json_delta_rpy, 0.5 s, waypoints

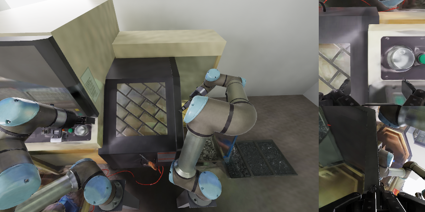R 418 -189 636, -54 77 -35, -55 -1 83, 8. L 258 340 762, 49 -2 -87, 2 100 -1, 88. Camera -108 -28 1266, 68 -2 -74, -4 -100 -1

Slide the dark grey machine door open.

{"right": {"position": {"x": 0.2, "y": 35.7, "z": -1.0}, "rotation": {"roll": -0.1, "pitch": -0.2, "yaw": 0.0}, "grip": 0.00}}
